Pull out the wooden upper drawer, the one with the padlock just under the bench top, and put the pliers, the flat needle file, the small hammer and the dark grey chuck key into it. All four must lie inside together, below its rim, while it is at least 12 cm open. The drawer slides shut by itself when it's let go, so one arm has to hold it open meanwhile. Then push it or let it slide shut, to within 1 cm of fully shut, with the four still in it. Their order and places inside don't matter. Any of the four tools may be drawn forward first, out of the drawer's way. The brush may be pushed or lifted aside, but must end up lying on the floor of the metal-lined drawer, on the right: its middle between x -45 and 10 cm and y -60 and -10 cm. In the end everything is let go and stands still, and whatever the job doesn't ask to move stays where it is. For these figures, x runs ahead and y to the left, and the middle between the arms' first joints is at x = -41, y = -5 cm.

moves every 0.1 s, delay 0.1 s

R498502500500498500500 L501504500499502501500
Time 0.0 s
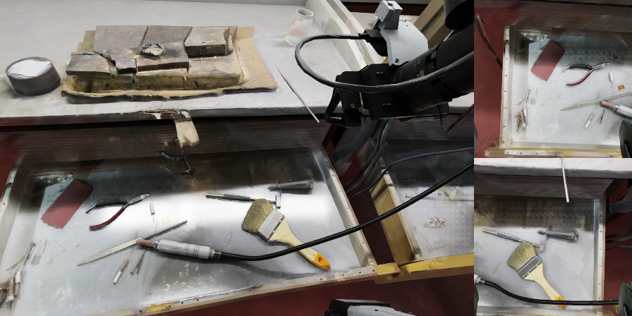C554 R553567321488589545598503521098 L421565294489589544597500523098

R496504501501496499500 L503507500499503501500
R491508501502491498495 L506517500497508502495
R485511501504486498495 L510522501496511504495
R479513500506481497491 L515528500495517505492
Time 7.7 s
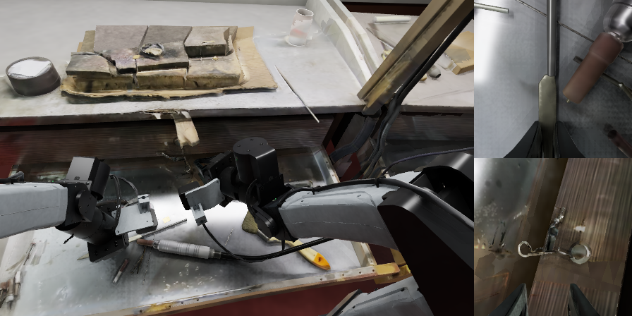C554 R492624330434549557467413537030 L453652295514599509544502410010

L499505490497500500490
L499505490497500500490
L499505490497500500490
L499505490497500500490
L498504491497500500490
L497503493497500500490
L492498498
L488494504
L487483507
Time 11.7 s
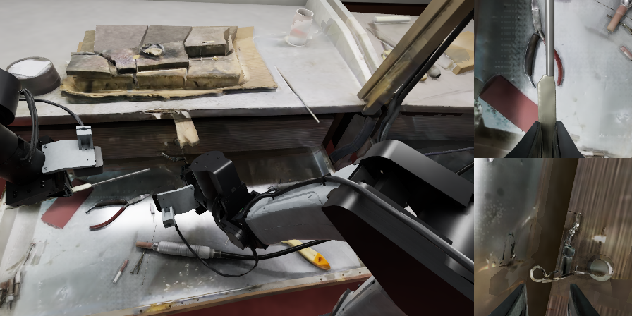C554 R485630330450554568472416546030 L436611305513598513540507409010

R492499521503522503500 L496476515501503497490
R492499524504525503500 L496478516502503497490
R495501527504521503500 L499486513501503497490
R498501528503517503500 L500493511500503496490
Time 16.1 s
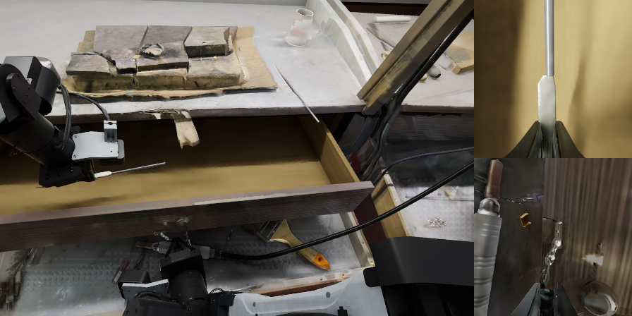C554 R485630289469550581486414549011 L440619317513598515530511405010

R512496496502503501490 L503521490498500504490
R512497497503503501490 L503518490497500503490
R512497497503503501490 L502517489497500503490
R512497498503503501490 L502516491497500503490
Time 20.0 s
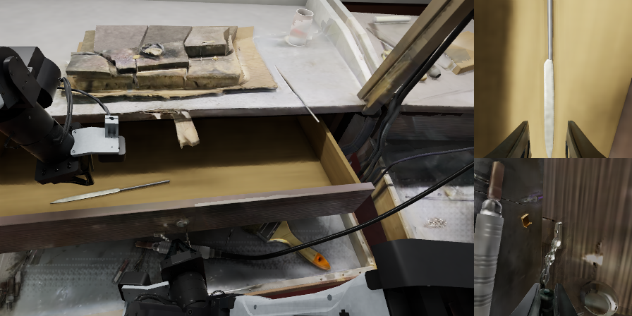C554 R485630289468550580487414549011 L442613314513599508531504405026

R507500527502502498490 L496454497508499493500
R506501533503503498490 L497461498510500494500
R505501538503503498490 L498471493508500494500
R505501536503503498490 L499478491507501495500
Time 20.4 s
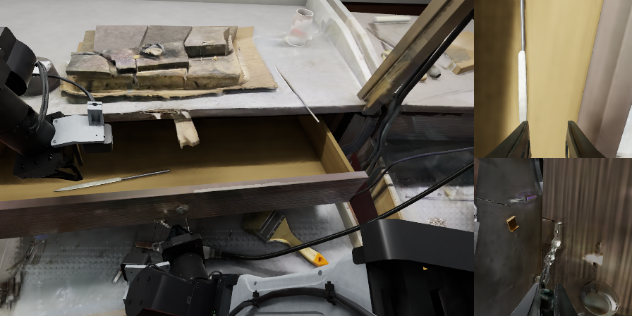C554 R483631298467550580488414549011 L441604312518598509533503406026

R504502538502502497490 L499486489506501495500
R504502540502503497490 L500494485505501494500
R504502537502503497490 L500499484503500494500
R503502541502503497490 L499508487504500494506
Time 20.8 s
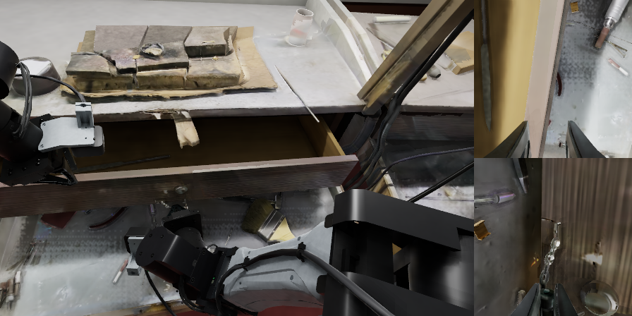C554 R481631309467549580488413549011 L440603308521597511534503406026

R503502543502503497490 L499515489505500494506
R504502533502503497490 L499512489504500494500
R505502527502503497490 L499518491503501494507
R506501521501503497490 L499524495504501494507
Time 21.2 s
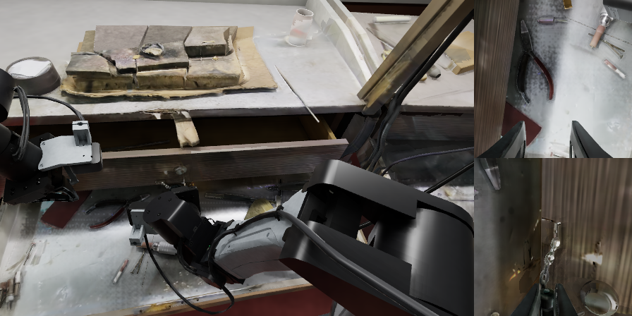C554 R479632321467549580488413549011 L440610305525596512535502406033

R506501520501503497490 L498532493503500493500
R506501517502503497490 L499522493502500493500
R506501515502503497490 L499524494501500493500
R507501512502502497490 L499530498502501493500
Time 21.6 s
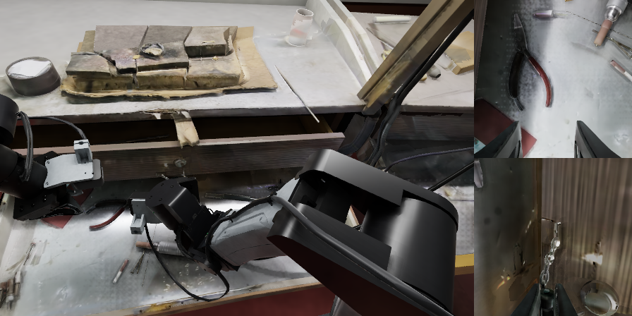C554 R479632326467550580488413549011 L438619303528595514536503407038

R507501511502503497490 L499536496500500492500
R507501510501503497490 L500530494499500493500
R507501509501503497490 L501523495500500493505
R507501507501503498490 L501519497501501494505
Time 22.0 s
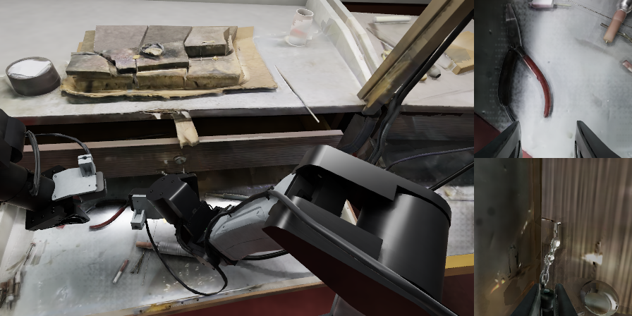C554 R478633328467550580488413549011 L438630303531594514537501407039

R508501505502503498490 L500518497500501494500
R508501505502503497490 L500516496500500495500
R508501505501503497490 L500513497501500495500
R508501505501503497490 L500510497501500495500
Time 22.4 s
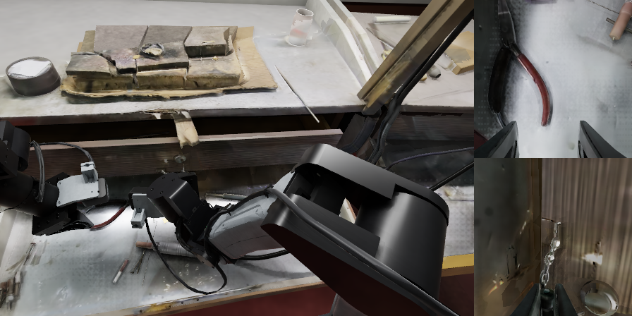C554 R478633328467549580488413549011 L437635303534593513537500407042

R508500505501503498490 L500507497501500496500
R507500505501502498490 L500507497501500496500
R507501504501502498490 L500507497501500496500
R507501504501502498490 L500509497501500496500
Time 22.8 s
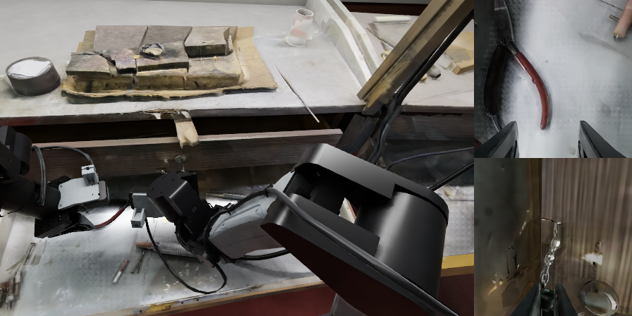C554 R478633329467549580488413549011 L437638303535593514537500407042

R507501503501502498490 L500508497501500496500
R507501503501502498490 L501505497501500496500
R507501503501502498490 L501502497501500496500
R507500503501502498490 L501501498501500496500
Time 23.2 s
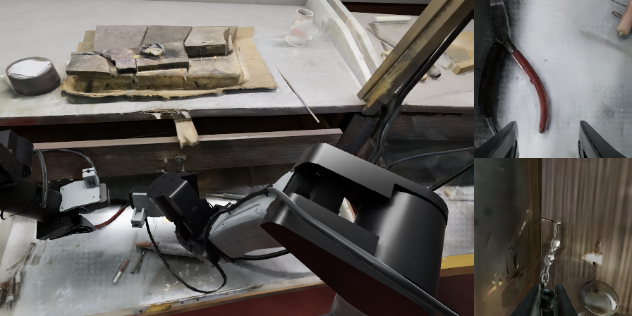C554 R478633329467549580488413549011 L437640303535593514537499407042

R507501503501502498490 L500501498501500497500
R507501503501502498490 L500501498501500497500
R507501503501502498490 L500501498
R507501503501502498490
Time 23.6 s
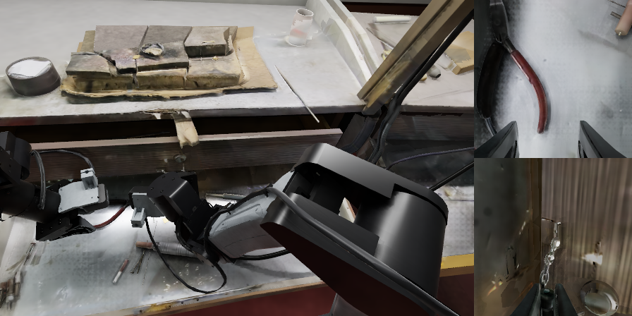C554 R478633329467549580488413549011 L437640302537592514537499407042

R507500503501502498490
R507501503501502498490
R507500503501502498490
R507501503501502498490
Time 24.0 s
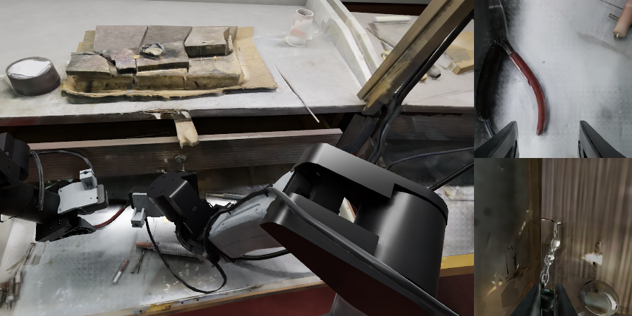C554 R478633329467549580488413549011 L437640302538591514537499407042

R507501503501502498490
R507500502501502498490
R507500503501502498490 L500505501
R507501503501502498490 L500509502
R507500503501502498490 L501518502
R507500503501502498490 L501524503
R507500503501502498490 L503525502
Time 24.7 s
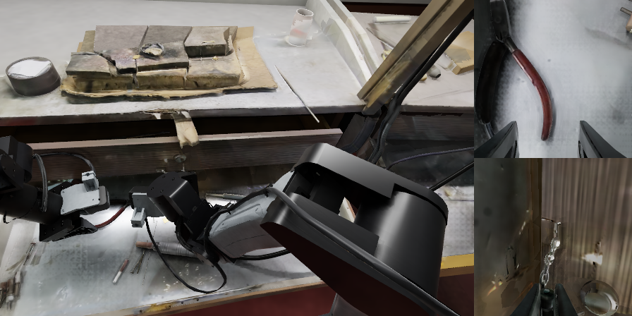C554 R478633329467549580488413549011 L437644304538591516537501407042

R507501502501502498490 L505522500
R507501503501502498490 L505516500
R507501503501502498490 L505513500
R507500502501502498490 L504508500
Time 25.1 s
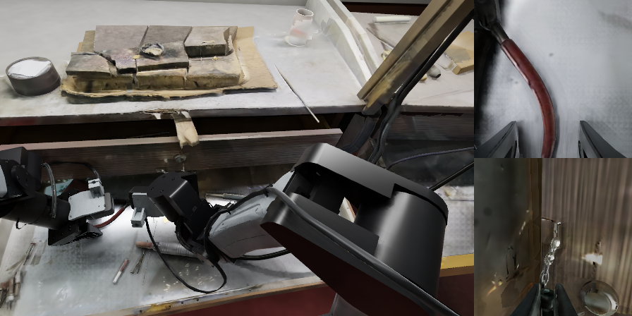C554 R478633329467549580488413549011 L437651304538591516537501407042

R507500503501502498490 L504506499
R507500503501502498490 L504506498
R507500502501502498490 L504506498
R507500502501502498490 L504506497
R507500502501502498490 L504506497
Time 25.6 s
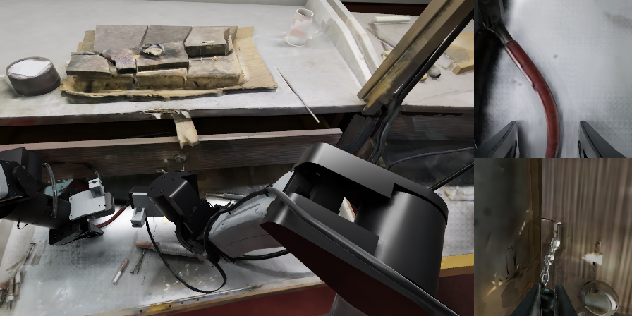C554 R478633329467549580488413549011 L437652305538591517538501407042

R507501503501502498490 L504506497497499500460
R507500502501502498490 L504506497497499500460
R507501502501502498490 L503506496497500501480
R507500503501502498490 L502506495497500501491
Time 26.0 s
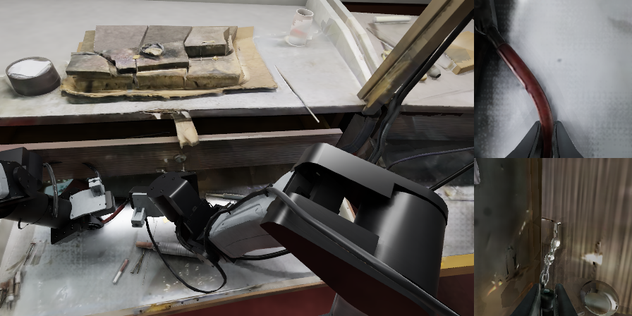C554 R478633329467549580488413549011 L437652305539590518539501408009

R507500502501502498490 L502506495497501501491
R507501502501502498490 L502506495497501501491
R507500502501502498490 L502506495497501501491
R507501503501502498490 L502506495497500501491
R507501502501502498490 L502501495497501502491
R507500502501502498490 L502496495497501502491
R507500502501502498490 L502484495497501501491
R507501502501502498490 L501472497498501502491
R507501502501502498490 L498468503501501503491
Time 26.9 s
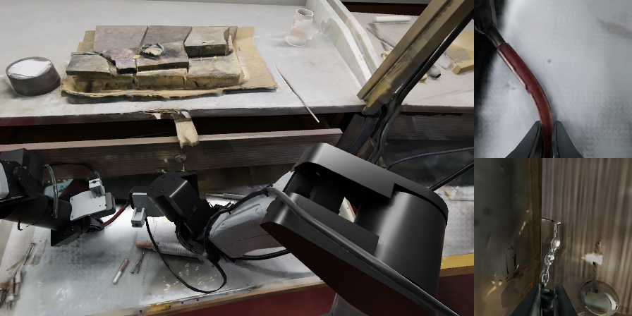C554 R478633329467549580488413549011 L438651302541590513539496408009

R507501502501502498490 L494466514506500505491
R507501502501502498490 L493470519508500505491
R507500502501502498490 L493474519508500504491
R507501502501502498490 L494478517507500504491
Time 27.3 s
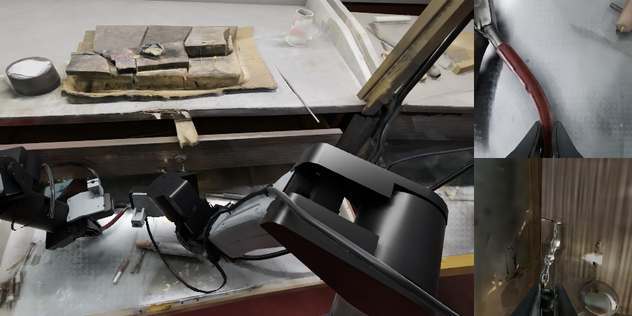C554 R478633329467549580488413549011 L439648300541591510539493408009

R507501502501502498490 L495479517507501504491
R507501502501502498490 L495479517507501504491
R507501502501502498490 L495479518507500503491
R507501502501502498490 L495482515507500503491
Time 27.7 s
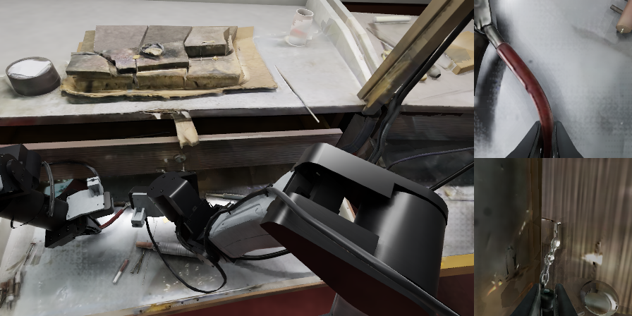C554 R478633329467549580488413549011 L438646301540591511538494408009

R507501502501502498490 L497489508504500502491
R507501502501502498490 L500496502
R507500502501502498490
R507500502501502498490
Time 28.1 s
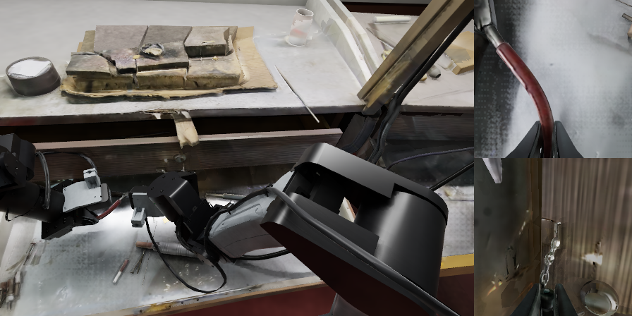C554 R478633329467549580488413549011 L438642304538591515538500408009

R507500502501502498490
R507500502501502498490
R507501502501502498490 L499495499
R507500502501502498490 L498490498
R507501502501502498490 L496477496502501500491
R507501502501502498490 L493465496504502500491
